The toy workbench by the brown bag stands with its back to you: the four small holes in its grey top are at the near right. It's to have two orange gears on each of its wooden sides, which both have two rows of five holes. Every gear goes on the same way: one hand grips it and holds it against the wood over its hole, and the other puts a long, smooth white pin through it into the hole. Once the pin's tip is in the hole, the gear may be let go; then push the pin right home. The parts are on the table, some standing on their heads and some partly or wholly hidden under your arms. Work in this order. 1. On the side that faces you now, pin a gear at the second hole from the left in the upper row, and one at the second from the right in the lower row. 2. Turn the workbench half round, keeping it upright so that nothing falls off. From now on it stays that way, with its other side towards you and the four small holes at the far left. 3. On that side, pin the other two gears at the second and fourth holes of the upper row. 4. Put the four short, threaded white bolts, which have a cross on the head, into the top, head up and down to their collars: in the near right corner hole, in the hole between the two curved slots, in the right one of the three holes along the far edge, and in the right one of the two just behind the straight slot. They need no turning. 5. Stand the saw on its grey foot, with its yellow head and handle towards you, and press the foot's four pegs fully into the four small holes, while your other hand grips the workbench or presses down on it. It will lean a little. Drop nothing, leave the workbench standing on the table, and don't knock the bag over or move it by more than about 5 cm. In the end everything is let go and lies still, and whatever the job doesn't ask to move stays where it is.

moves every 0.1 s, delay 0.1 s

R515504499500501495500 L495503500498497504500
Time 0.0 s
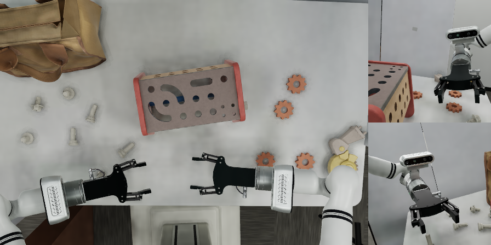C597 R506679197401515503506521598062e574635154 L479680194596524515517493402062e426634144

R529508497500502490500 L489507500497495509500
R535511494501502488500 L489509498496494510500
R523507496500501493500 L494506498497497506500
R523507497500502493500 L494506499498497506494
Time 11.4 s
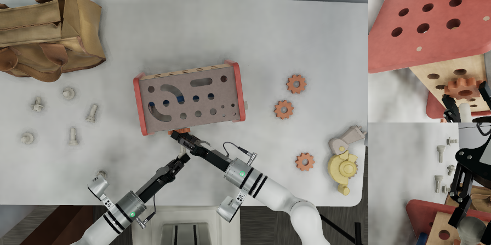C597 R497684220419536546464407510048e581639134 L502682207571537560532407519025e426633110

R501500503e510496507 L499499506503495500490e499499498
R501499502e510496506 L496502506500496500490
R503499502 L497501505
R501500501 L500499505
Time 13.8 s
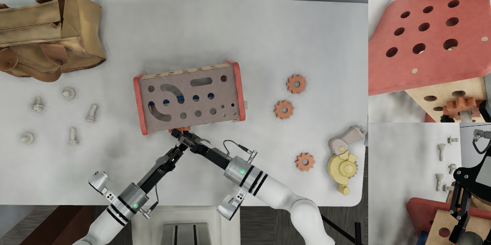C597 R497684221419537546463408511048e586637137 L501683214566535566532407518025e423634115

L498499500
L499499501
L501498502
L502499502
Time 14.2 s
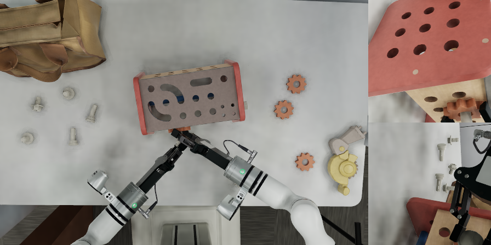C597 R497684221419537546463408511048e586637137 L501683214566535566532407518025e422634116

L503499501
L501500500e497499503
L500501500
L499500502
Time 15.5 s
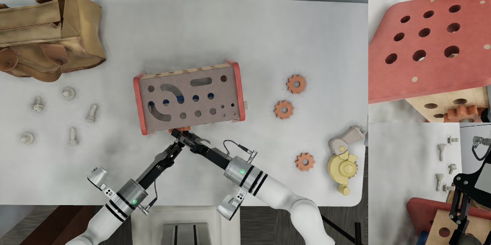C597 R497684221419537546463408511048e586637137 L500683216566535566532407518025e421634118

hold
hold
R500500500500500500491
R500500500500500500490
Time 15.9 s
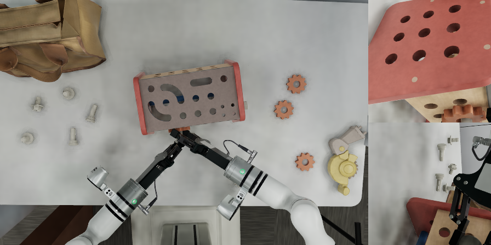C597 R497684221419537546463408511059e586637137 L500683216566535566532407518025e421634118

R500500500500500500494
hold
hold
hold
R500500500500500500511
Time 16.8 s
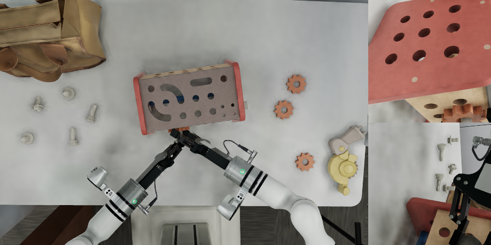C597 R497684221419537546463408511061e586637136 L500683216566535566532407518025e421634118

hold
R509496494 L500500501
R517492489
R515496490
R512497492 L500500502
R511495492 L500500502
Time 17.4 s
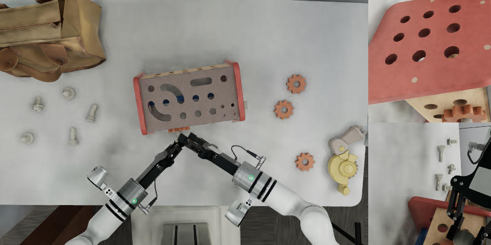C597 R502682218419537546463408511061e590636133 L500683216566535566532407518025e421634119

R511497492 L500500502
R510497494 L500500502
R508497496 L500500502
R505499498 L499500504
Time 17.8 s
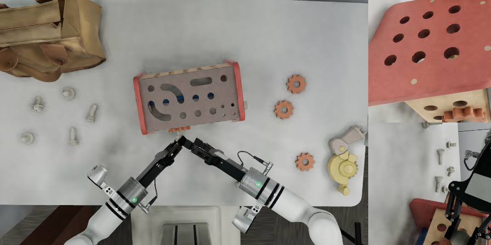C597 R506680215419537545463408511061e592634130 L501683217566535566532407518025e421634119

R502499499 L499500506
L499500505
L499501504
L500501505
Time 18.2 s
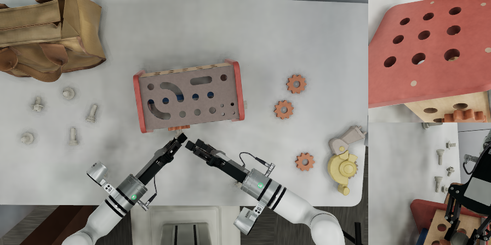C597 R506680215419537545463408511061e593634129 L500683219566535566532407518025e421634121

L500501505
L500500503
Le496499503
hold
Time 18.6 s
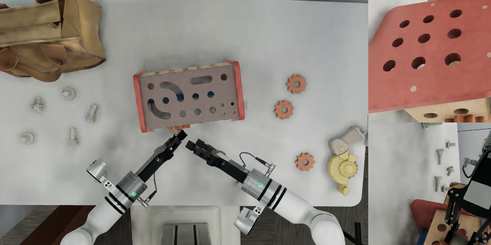C597 R506680215419537546463408511061e593634129 L500684220566535566532407518025e421634122

hold
hold
hold
R513503496494506502500 L500501499501500500514
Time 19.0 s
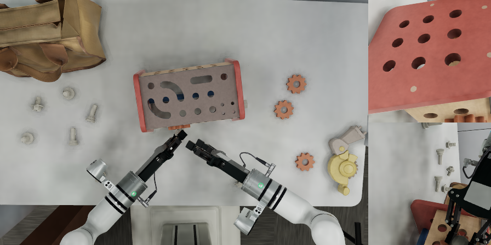C597 R506680215419537546463408511061e593634128 L500683221566535566532407518025e420634122

R526505492489512505500 L500500499501500500505
R533509489488513504500 L499499495499499499511
R532508488487513505500 L496498490500500501506
R533507489487513505500 L488498485500500503505
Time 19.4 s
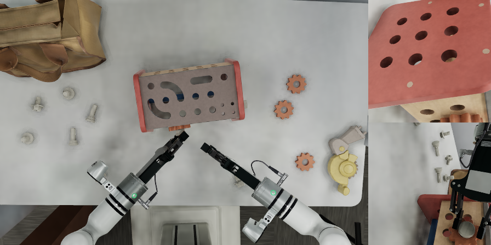C597 R516681211424540552473409530061e595632120 L500682219566534566531407517035e420634121

R533507489488514505500 L484498480500500503500
R533507490488514504500 L473504482500502509500
R532507489487513505500 L466509485498503514500e441464530
R531507489488512504500e503490481 L458509494500505518500e436451556
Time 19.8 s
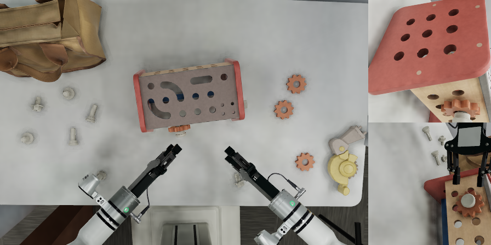C597 R530684207432544558488415551061e598627111 L495682211565540564537409519038e410627121

R530506490489512504500e502490482 L454510498499504519500
R518505492493507502500 L467504503503504516500
R520505493492508503500 L469504502501503513500e485472521
R525504492490510504500 L467508495499505515500e487470519
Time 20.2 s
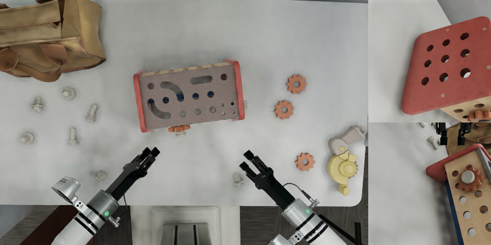C597 R540686203438550561501423564061e600623105 L481685209558554560557420517038e392610140

R521504493493508502500 L473507497499503511500
R520504493493508502500 L473505499499503512500
R524505491490510505500 L469507493498505515500
R520504493493508503500 L474503500500503512500e495481508
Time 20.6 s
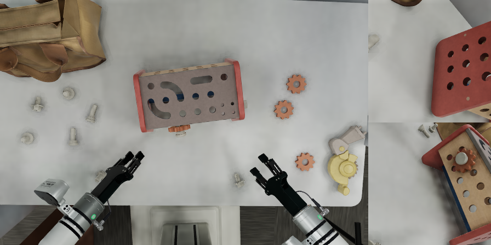C597 R549688200443554562514432572061e602619101 L469688206550566555572432516038e388599147

R520505493492508502500 L474504499500503512500e496485502
R524505491490510504500 L470508492498504513500
R521505492493507502500e502493494 L474505497499503511500
R521505492492508503500 L475504498499503511500
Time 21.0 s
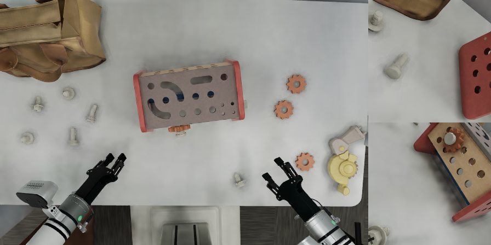C597 R558689197449559562527443577061e605614099 L457691204540575552584447513038e387590152

R523506490490510504500 L471506494499505514500e499486505
R520504493492508502500 L476504498500504511500e498492498
R521504493492508502500 L477505496498502510500
R524505491490509504500 L470507493498504514500
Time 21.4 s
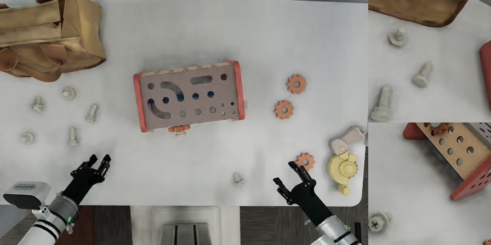C597 R566691194453564561540455579061e607610098 L446693202529582549592462510038e387585154

R520505493493507503500 L477504498500504511500e499495500
R520504493493508502500 L478504498499504511500e498499496
R524505490490511504500 L470508491497504513500
R520504492492507502500 L477506495498503510500
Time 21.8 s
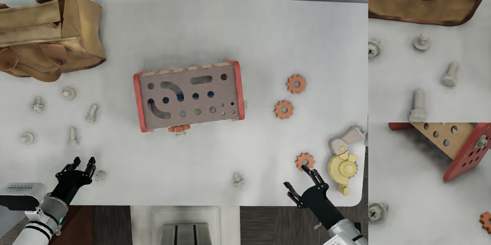C597 R575693191458570558553467578061e610606098 L435695200515588546598480505038e387582156

R520504492492507503500 L478505497499503511500
R524505491490510504500e505493503 L471507495499505514500e499505497
R520504494493508502500 L480507493498503510500e497507492
R517504493493506502500 L493504496499500503500
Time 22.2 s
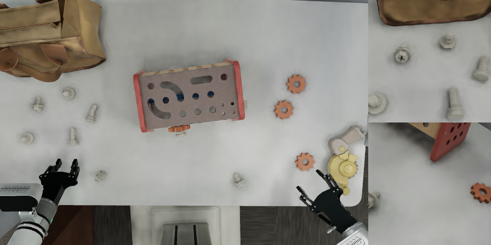C597 R584694188462575554565480574061e613602099 L423697198501590544600499500038e388582157

R520505492491508504500 L502503498
R520503494493507503500 L503502499
R510501498496504501500 L504501500e496507488
R508502498496503501500 L504501500e495509485
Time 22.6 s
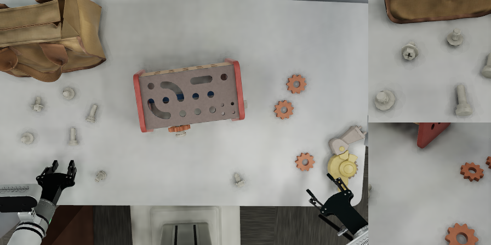C597 R592696185464579550573490568061e615599101 L421697198499590544600501500038e387583155

R509502497496503502500 L502504495
R510502497497504502500 L502501500
R507501498498503501500 L501500502
R506501498497503501500 Le495509483
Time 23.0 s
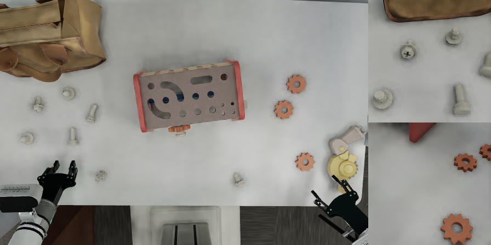C597 R595697183464580548576495565061e616598102 L422698197500590543600500500038e386585152

R505501499497503501500 Le495510481
R505501499 L498503495
R505501498498502501500
R505501499498502501500 L500498503
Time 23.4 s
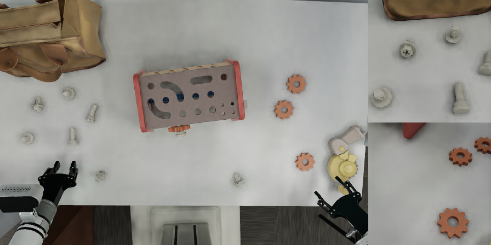C597 R598697183465582546578498562061e617597103 L422698197500590543600500501038e385587149

R502500500 L500499502e497506488
Le497505489
L499501497
L499499500
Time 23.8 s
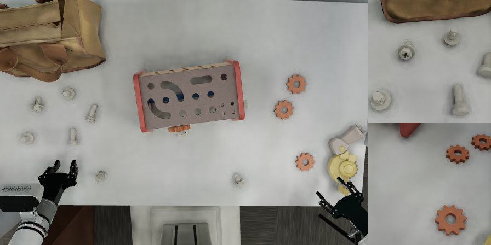C597 R599697182465582545579499561061e617597103 L422698197500590543600500500038e385588147

hold
hold
hold
hold
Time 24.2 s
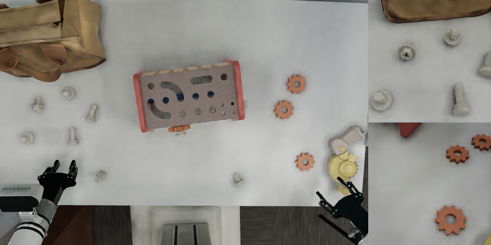C597 R599697182465582546579500561061e617597103 L422698197500590543600500500038e385588147

hold
hold
R491507511505500504500 L502509511502499500500
R483514522510500508500 L503518521505498500500
R479513521509502510500 L506517520505498499500
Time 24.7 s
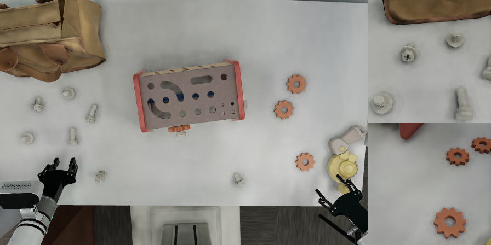C597 R598699185463579549578498562061e615601104 L421700200499589546600501501038e385591147

R477512521509502510500 L507517513503499499500
R479515523511501509500 L505517513503499500500
R482510516507501507500 L505511507e505517494
R485508512503501506500 L505509503e503513493
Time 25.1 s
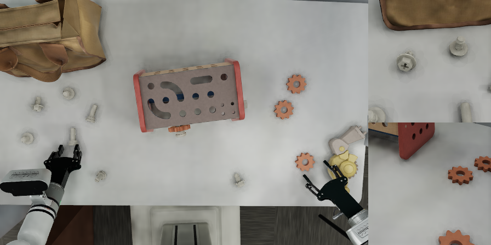C597 R591705193455567559579499561061e608616107 L423706207498587550600501503038e388600147

R492511511503500503500 L501513500
R492512509502500502500 L501512501
R492511506 L503509502
R496506504501501501489 L503505501500501499486
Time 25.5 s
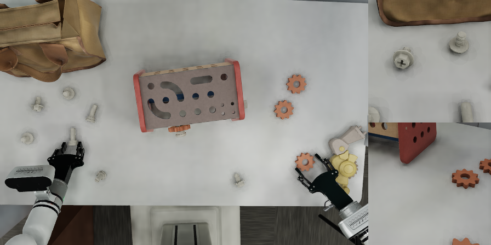C597 R588710196453564561579500561061e605622111 L423711207498587550600500504038e390604145

R498501502501501501489 L502502500500501499486
R499499501500500501494 L500501500500500500491
hold
hold
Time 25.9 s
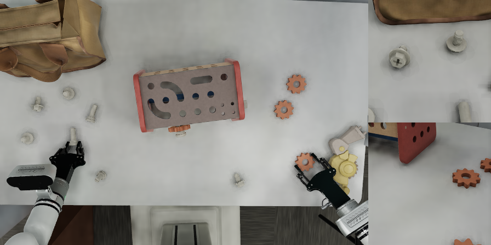C597 R587711197453563561579500561051e604623112 L423711208499587550600499503026e390604145

hold
R501501500500500500489 L500500500500500500487
R500501500500500500489 L500498500500500500487
R500487501500500500491 L500487499500500500488
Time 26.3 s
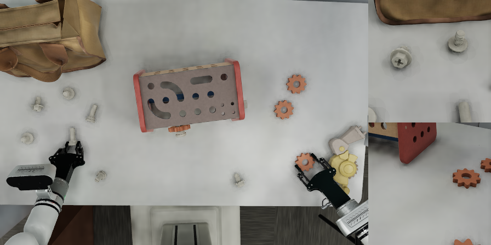C597 R587711196452563561579500561049e605622112 L423711208499587550600500504025e390604145

R500475500500500500492 L500476500500500500488
R504484497500500499492 L497483502500500501488
R504499496 L496494503
R501502498
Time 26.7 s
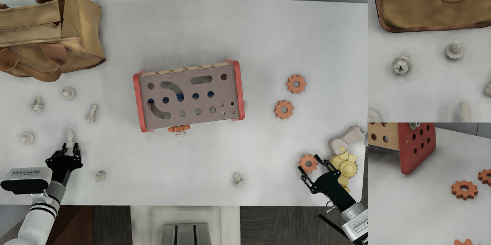C597 R587704197452563562580500561049e606619109 L423706207498587550600500504025e388600146

Le499501496
Le499501496
hold
hold
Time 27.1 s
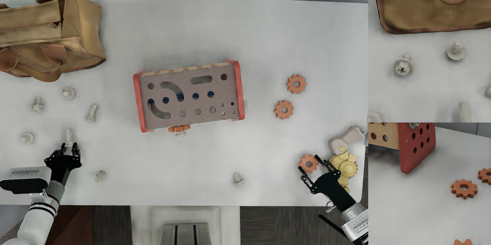C597 R587704197453563562580500561049e606619109 L423705208498587550600500504025e388600145

hold
hold
hold
R490498503506495496490 L514495500500499494490
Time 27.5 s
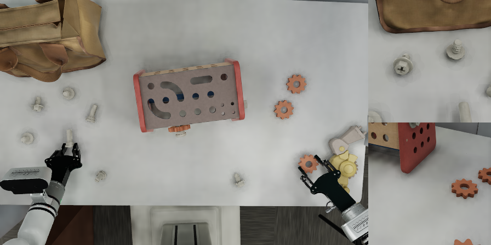C597 R587704197453563562579500561049e606620109 L423705208498587550600500503025e388600145

R480496506511490493490 L528491499500499489490
R475495509512490494490 L532489499500499488490
R476495509512490493490 L529489500499498488490
R475495509512490493490 L530489500499498488490
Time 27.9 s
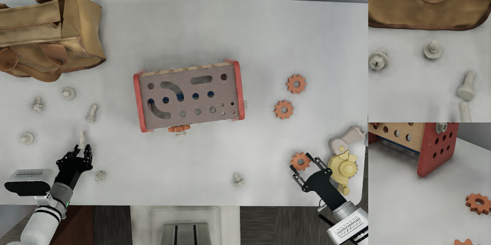C597 R579703199450559564569483570049e603622108 L435702207510586549599485505025e388600145

R476494509512490494490 L530489501500498488490
R476494509512490494490 L532489500500498488490
R475494510513490493490 L533490499500498488490
R474493510513489493490 L534490499500499487490
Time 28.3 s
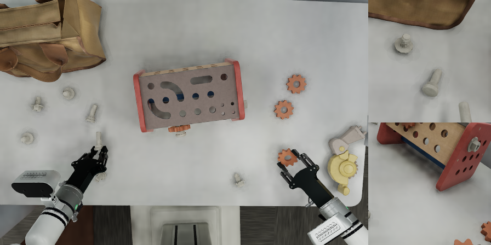C597 R570702202446553565554462575049e599626108 L447697207524584550594468509025e388600144

R474493510512489494490 L533490499499499487490
R475493510512489494490 L532491499499498488490
R475494510513490493490 L534491500500498488490
R475494510513490493490 L535493499500498487490
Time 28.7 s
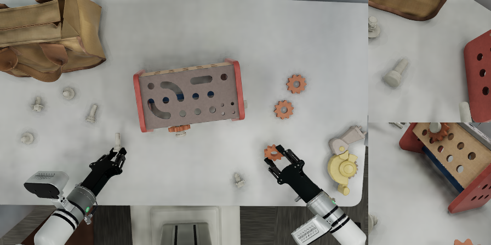C597 R560700205441548565536443574049e595629110 L461694207537579550587452511025e389604142

R474494509512489494490 L534493500500498487490
R475493509512489493490 L532496499500498487490
R476494510512489493490 L533496500500498487490
R475494510512489493490 L532498499499498488490
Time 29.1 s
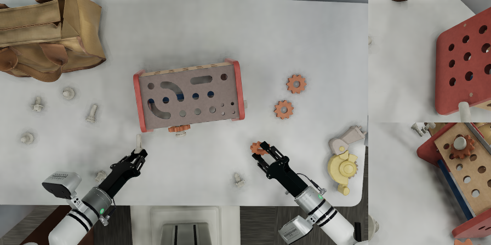C597 R550698208435543563517427567049e592632113 L475691207550570551576436514025e392610139

R474494509512489493490e489509511 L533497500500499487490
R474494508513489493490e489508511 L533499500500498487490
R473493509513489494490 L533499500500498487490
R474494509512489494490 L535498499499498487490
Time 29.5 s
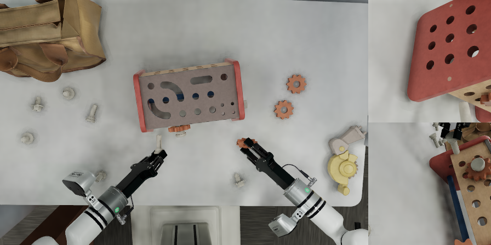C597 R540696211430539560497415553049e588635118 L488691206560561552563424516025e398618136

R474494508512489493490 L534499500499498487490
R474494508512489493490 L534499500500498487490
R474494509512489493490 L534499499500498487490
R474494509512489493490 L534498499500498487490
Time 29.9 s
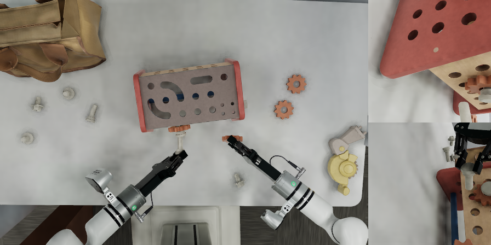C597 R530695214425537555480408535049e587637123 L502691206569549553548414518025e406626134

R476494507511490494490 L531498500500499489490
R485496505507493496490 L520498500500499493490
R487497506506495497490 L516498501500500495490
R486498507506495496490 L515500501500500496490
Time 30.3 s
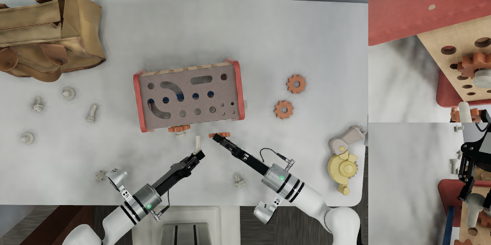C597 R522693217421537550469407519049e585638128 L512690206574540554535408519025e413631133

R485497506505495497490 L514499501
R490497504504496498490 L509498501
R490497504 L509498501
R489497505e503499508 L510497501
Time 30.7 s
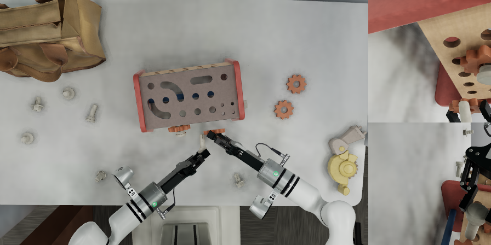C597 R519694219421538548463408512049e585638131 L515691207574539555534408520025e417633133

R489496505e503498508 L510496500501501498490
R491495504 L511494499
R493497504 L509496500
R495499505 L504501501
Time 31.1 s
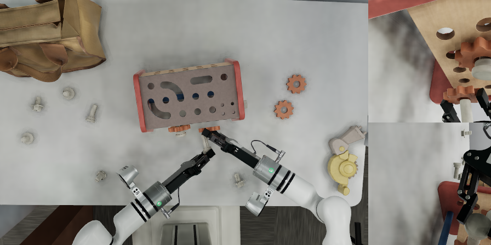C597 R516693220420537547464407511049e585637134 L518690207575537554532407520025e418633134

R495499505 L503501502
R496499504 L502501502
R498499502
R499499501
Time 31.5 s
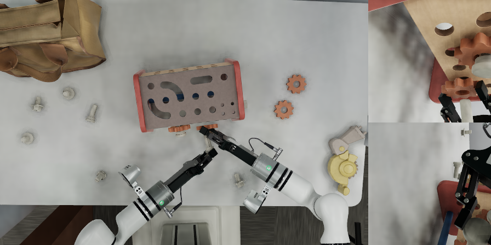C597 R515693221420537547464407511049e584638135 L520690208575537554532407520025e419634135

R499498501
R499498501
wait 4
R500499503 L499499501500503499490
R499499505 L498499503500505499490
R499499506 L496501505500506500490
R499499505499500500490 L497501504500507500490
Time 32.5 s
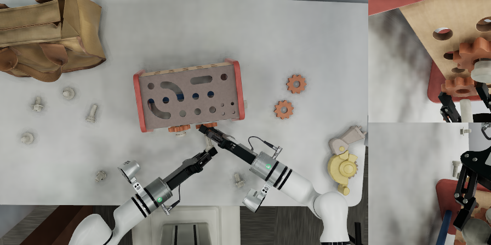C597 R514693223420537547464407511049e584638136 L520690209578536551531407518025e418632140

R500499503 L498500505500505500490
L498500506500504500490
L498500503
L497501505
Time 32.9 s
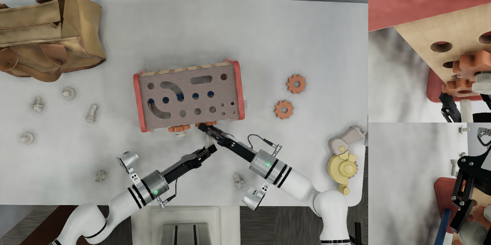C597 R514692224420537547464407512049e584637137 L519690211582536545532407516025e416629148

Re507497503 L498502504
Re507497503 L499502504
R502500502 L499501504
L499501504
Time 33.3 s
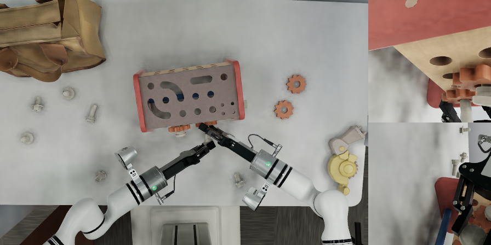C597 R514693224420537547464407512049e586637138 L518690213582536545533407516025e416628150

L500501504
hold
hold
hold
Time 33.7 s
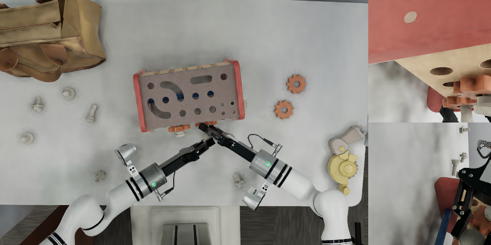C597 R514692224420537547464407512049e586637138 L518691214582536545533407516025e417628152

hold
hold
L500501501
L500501502
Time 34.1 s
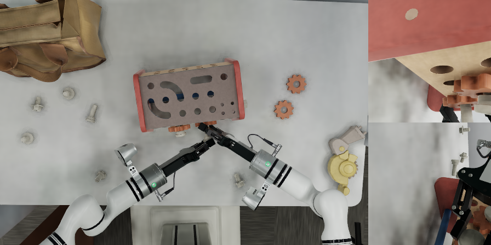C597 R514692224420537547464407512049e586637138 L518691214582536545532407516025e417628152

hold
L500499501
L500500501
L501501501
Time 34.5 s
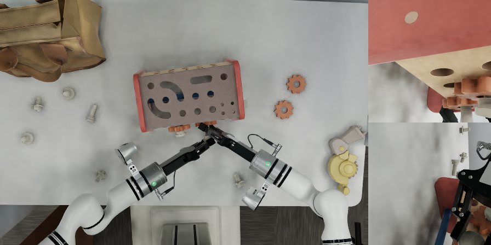C597 R514693224420537547464407512048e586637138 L518691215582536545532407516025e417628152

L500502501
L499502500
L498500500
L498499500
